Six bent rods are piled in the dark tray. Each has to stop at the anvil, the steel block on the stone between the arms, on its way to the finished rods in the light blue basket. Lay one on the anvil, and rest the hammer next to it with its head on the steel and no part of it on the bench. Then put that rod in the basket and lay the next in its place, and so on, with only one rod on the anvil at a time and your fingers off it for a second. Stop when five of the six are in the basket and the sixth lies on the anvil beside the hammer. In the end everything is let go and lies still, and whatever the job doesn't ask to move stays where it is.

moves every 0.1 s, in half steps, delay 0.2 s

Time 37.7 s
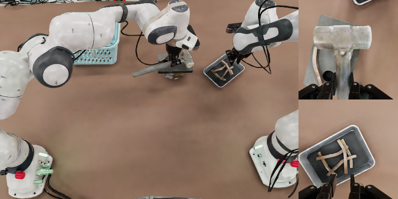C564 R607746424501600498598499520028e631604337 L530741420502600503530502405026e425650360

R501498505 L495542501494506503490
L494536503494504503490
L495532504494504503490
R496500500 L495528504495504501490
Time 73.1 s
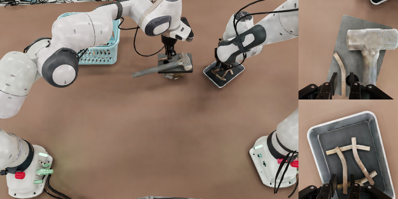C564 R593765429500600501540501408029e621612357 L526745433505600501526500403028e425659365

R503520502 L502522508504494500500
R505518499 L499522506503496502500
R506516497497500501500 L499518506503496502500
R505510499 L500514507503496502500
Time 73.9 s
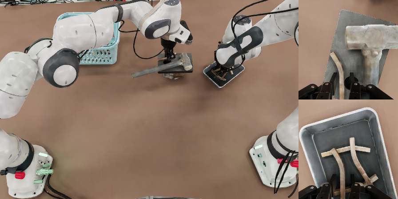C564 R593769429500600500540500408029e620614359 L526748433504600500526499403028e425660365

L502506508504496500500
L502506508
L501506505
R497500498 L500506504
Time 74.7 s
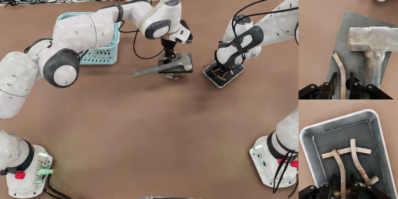C564 R594769429499600500540500408029e621614360 L526748434504600502528500404028e425660365

L501504503
L501504503
R500500500498500499472 L501504503500500500472
R500500500498500499472 L501504503500500500472
R501500498498500499475 L500506500500500500475
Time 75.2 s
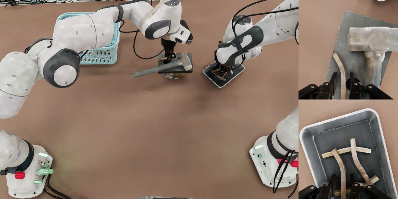C564 R593769429499600500540500408027e621614360 L526748434504600502528501404027e426660365

R499500497498500499485 L502506492497500501485
R500500496498500499492 L503506490497500501491
R500500496498500499492 L503506490497500501491
R500500496498500499492 L503506490497500501491
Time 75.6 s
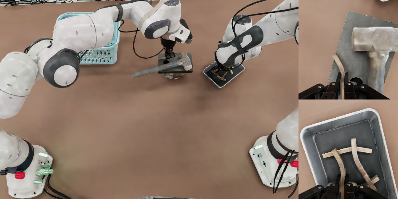C564 R593769429499600500540500408009e621614360 L526748435504600503528502404009e425660365

R499500497 L503506490
R501500498 L503506490
L503506490
L503506490
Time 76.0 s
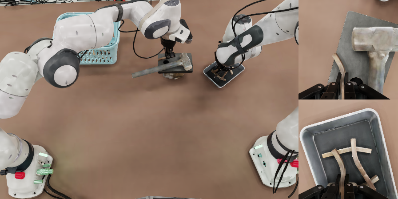C564 R593769429499600499540499408009e621614360 L526748435504600503528502404009e425660365

R501482498 L503488490
R500464500 L503470490
R500422500 L503428490
R500382500 L501386494
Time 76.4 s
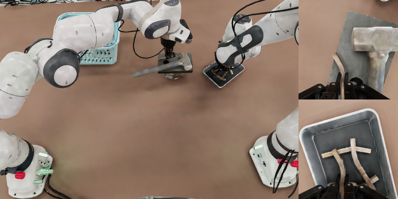C564 R593769429500600498540498408009e621613358 L526748435504600503528502404009e426659365

R500392500 L498392496
R500418496 L496414495
R503454490 L494446494
R505480487 L493468491
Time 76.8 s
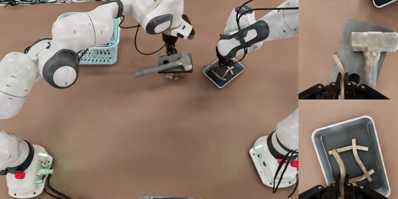C564 R593758430500600498540498408009e623610353 L527740435504600504528503404009e426658364

R504492486 L496476491
R504494486 L498478492
R503492490 L499480495
R501490494 L497486498
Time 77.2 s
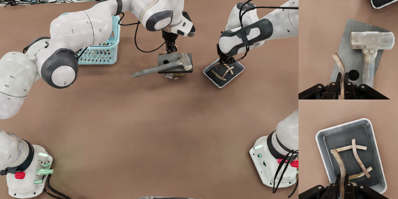C564 R593755430500600498540498408009e624609350 L526736434504600503529502404009e426657363

R499490497 L497492501
R500494500
hold
R498502503
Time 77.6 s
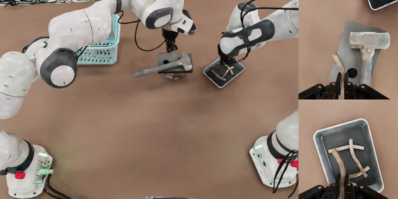C564 R594754429500600498540498408009e625608349 L526734434504600502529501404009e426656363

R497504505
R497504505
R498504503 L501504498
R500504504 L501504498
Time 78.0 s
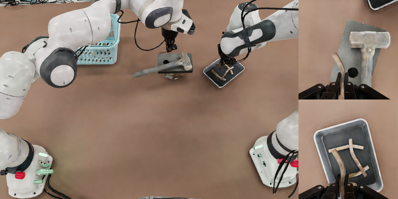C564 R593754429500600499540499408009e625608348 L526734434504600502528501404009e425656363

R501504503 L501504498
R501504503
R501504503
R501504503
R501504503
R501504503
R501504503
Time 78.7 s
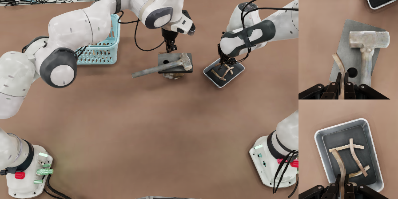C564 R593754429499600499540499408009e625608348 L526734434504600502528500404009e425656363

hold
hold
hold
hold
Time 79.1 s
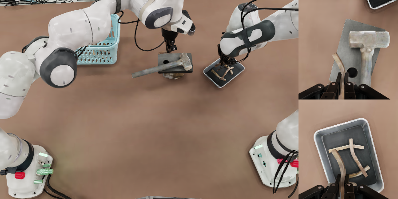C564 R593754429500600499540499408009e625608348 L526734434504600502528500404009e425656363

hold
R477476503 L487492506
R458456505500502500492 L473482510
R460456502 L473482510
R458450496 L449472512502504501491
R461446491497506498492 L431464515502506501491
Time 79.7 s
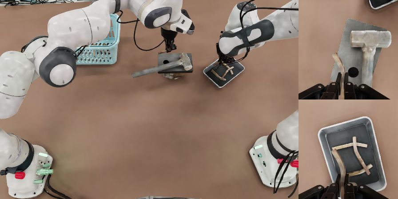C564 R590753430499600500541501409009e625608348 L525734435504600501529500404009e424655364

R460442488497508498492 L412460515502508501491
R469450486497508498492 L423464508502506501491
R469448486497508498492 L417466507501506503491
R467448485498508496492 L414468505501506503491
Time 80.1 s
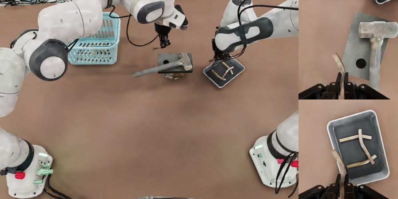C564 R584747431498600501541501409009e624607346 L517730439505600502527500404009e419648365

R461444487498508496492 L407468508499508502491
R471452485498508496492 L425474505499506502491
R470454487498508496492 L420474506502506501491
R469454489496508495492 L417474507502508501491
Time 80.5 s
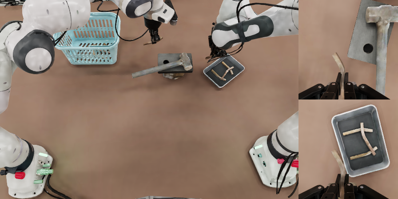C564 R578741431498600501539502408009e624607344 L505726442505600501524500403009e410639365

R463452488496508495492 L409472509502508501491
R472460488496506495492 L425474505502506501491
R468462488498508496492 L420476509502506501491
R465464489498508496492 L416480508500506500491
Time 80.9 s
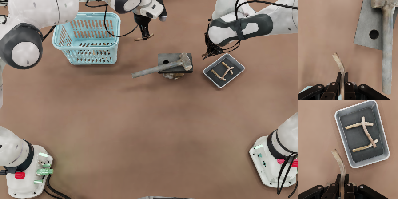C564 R573737432498600501538501407009e624606343 L495723445505600501521500402009e404634365

R458464489498508496492 L407480512500508500491
R468470491496508495492 L425484509500506500491
R466474491496508495492 L422486510502506501491
R460478493496508495492 L419488511502508501491
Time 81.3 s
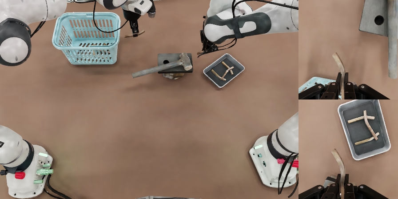C564 R567733431497600501536502407009e623606342 L484721448505600501519500402009e398629363

R452480495496508495492 L410490512502508501491
R461486495497508494492 L428490508500506500491
R457492498497508494492 L422490510501506498491
R455496501497508494492 L419492511503508499491
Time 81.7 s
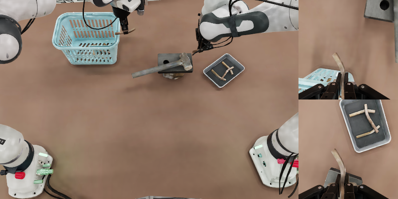C564 R559729431497600501535502406009e621607343 L471720451504600500515500401009e393625362

R448496502497508494492 L410492514503508499491
R461498503497508494492 L428492508502506501491
R460498502498508492492 L424492511502506501491
R457498502498508492492 L421492512502506501491
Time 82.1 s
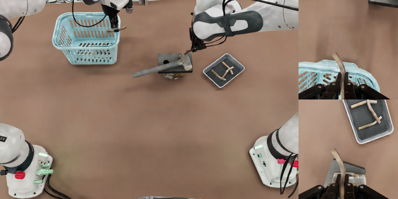C564 R553729431496600501533502406009e619608345 L461720454505600500512500401009e388622361

R449496504498508492492 L411492517500508500491
R460496502498506492492 L427492513
R459498503498506492492 L422492514503506499491
R456498504498508492492 L419492515503506499491
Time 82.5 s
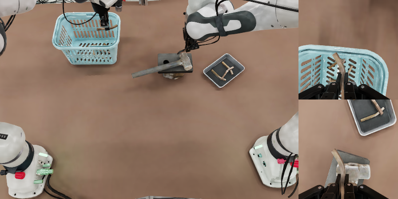C564 R545729431496600500532501405009e616610347 L450720457504600500509499400009e384621360

R449498504500508493492 L409492516502506501491
R460498504500508493492 L426492512
R456500504500508493492 L424498515502504501491
R453502505498508492492 L422504514502506501491
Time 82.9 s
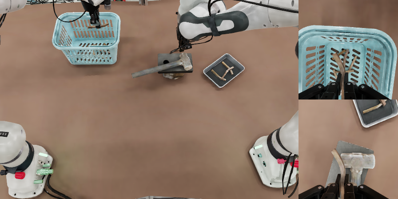C564 R537729431497600500530501405009e613612350 L439720460505600500506499400009e380619359

R450504505498508492492 L418508517503506499491
R446510505500508493492 L419526519503506499491
R445516507500508493492 L423544520503506499491
R464512506500506493492 L448536513
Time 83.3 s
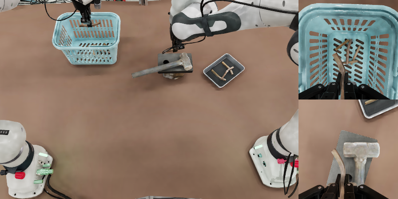C564 R529730432497600500529501404009e609615353 L427723464505600500503500400009e377619359

R474512508499506495492 L472552509
R483512509499506495492 L488568509503504499491
R489510507500506496492 L494576510
R490512506500506496492 L492588509
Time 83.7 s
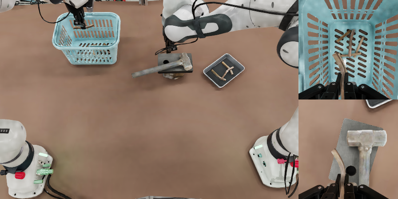C564 R523733432497600500528501404009e605618356 L421730465506600501502500400009e375620361

R491512504501506494492 L489594510
R490514506503506495492 L488598512504502505491
R492510505502506497492 L488574512504502505491
R494522506502504497492 L489570510504502505491
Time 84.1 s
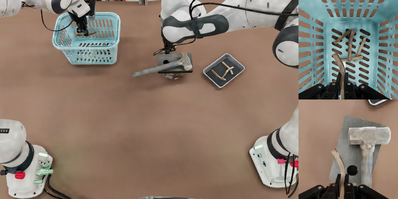C564 R522735433497600500528500404009e604619358 L421741465508600500502500400009e375623364

R496530507504504498492 L489564510503502506491
R498536508504504498492 L489562510505500508491
R499536506504504498492 L491558511505500508491
R500530504504506498492 L491552511503500506491
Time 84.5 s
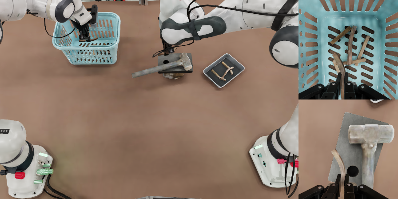C564 R521739433497600499528500404009e602621359 L421753465508600500500500400009e375628369

R501520503504506498492 L489536510503498506491
R502516504504506498492 L488528512503498506491
R502516504504504498492 L489524514505498508491
R503516502504504498492 L489522514505498508491
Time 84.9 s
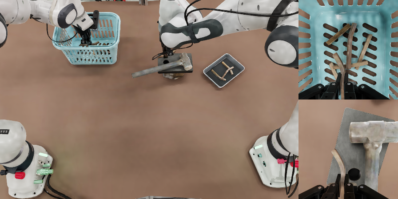C564 R520744433497600499527500404009e601623361 L421760464508600500500500400009e375631371

R505518503504504498492 L490522513505498508491
R507516500502504497492 L490520508503498506491
R512514495501504494492 L488520505500498507491
R513512494501504494492 L486518504500498507491
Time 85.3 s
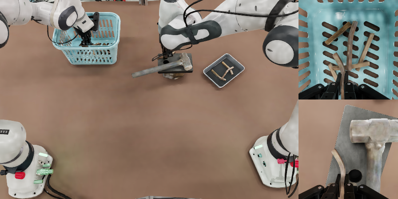C564 R520746433497600499527500404009e600624362 L421762465508600500500500400009e375632372

R512506495501504494492 L487514506500498507491
R511502497503504495492 L487508506500498507491
R510500499503504495492 L489508507502498508491
R510500499503504495492 L489508507502498508491
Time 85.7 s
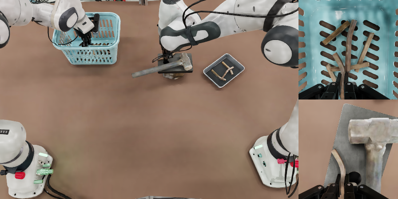C564 R521748433498600498527499404009e600624362 L421764464508600500500500400009e375633373

R510500499502504497492 L489508507502498508491
R510500499502506497492 L489508507500498507491
R508500498502504497492 L491506507501498505491
R509500496 L494504506
R508500495 L496500507
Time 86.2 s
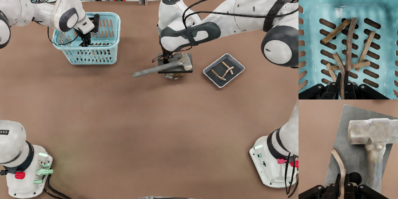C564 R521748433499600499526500404009e600624362 L420765464506600500500500400009e376633373

R506500494 L499498506
R506500494 L500496504
R506500494
R506500494
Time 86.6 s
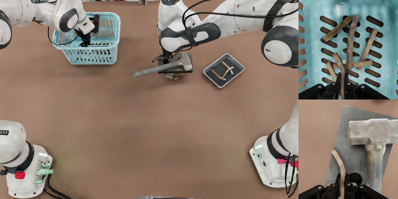C564 R521748433499600500525500403009e600624362 L420765465505600501501501400009e376633373

R506500494
R506500494
R505500496
R504500498
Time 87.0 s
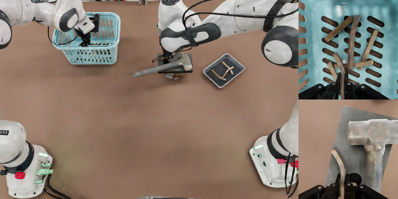C564 R521748433500600500526500403009e600624362 L420765465505600501501501400009e376633373

hold
hold
hold
hold
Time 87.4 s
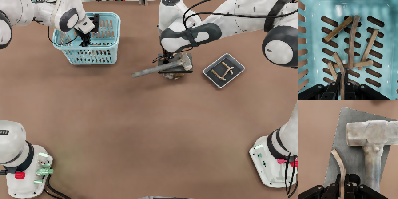C564 R522748432500600500526500403009e600624362 L420765465505600501501501400009e376633373

R500500500500500500520 L501500498500500500514
R500500500500500500520 L501500498500500500512
R500500500500500500519 L501500498500500500513
R498500503500500500510
R497498505
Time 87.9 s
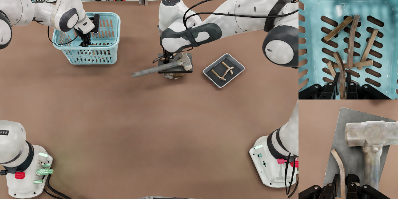C564 R522748432500600500526500403023e600624362 L419765465505600501501501400019e376633373

R497498505
R497498505
R497498505
R495498504
R495498504
R494498503
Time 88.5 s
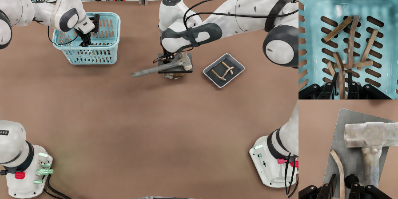C564 R523748432500600500525500403028e601623362 L420765465505600501501501400022e376633373

R494468503 L498452499
R494438503 L498406499
R497432501 L498380499500500500507
R501434498 L498368496498500499507
R503446495 L498376492499500497505
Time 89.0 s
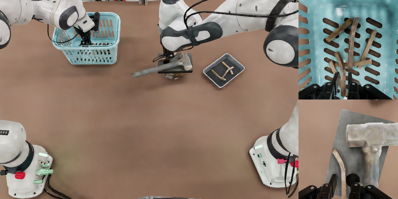C564 R522745433500600500525500403028e601623361 L420760466504600501500501400022e376631372

R503466495 L499414490
R506474494497498501500 L499424490498500496500
R510478492497496501500 L500424488496500495500
R514476492496494502500 L502414492497498494500
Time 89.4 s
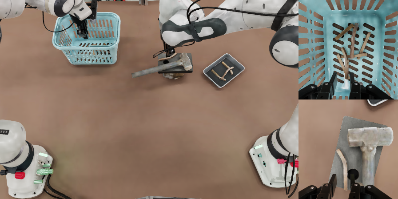C564 R523738433500600501525501403028e603620359 L419742466502600502501502400029e376624365

R512478491496494502500 L503428495497500494500
R526474487496490502500 L507426492497500494500
R540470484496488502500 L513426489497500494500
R560470477496484502500 L537432485497500494500
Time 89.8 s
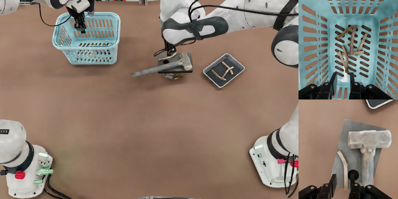C564 R524736434501600501526501404028e604619358 L419731466502600502503502400028e376620361

R576470473496482502500 L559436479498498492500
R581476469496480502500 L581454473497496494500
R577482469498480503500 L593470469499494495500
R571486470497480505500 L600482468499494495500
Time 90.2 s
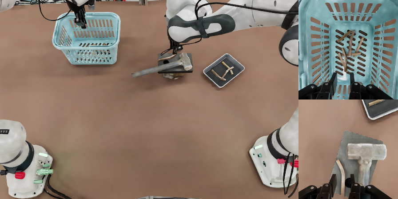C564 R532734433502600501532500405028e608616356 L424722464502600502504501400028e377618358

R547490475499486506500 L574490476499494495500
R545492478500486507500 L571492479498494496500
R546494481500484507500 L571494482498494496500
R553494480500482507500 L584496480498494496500
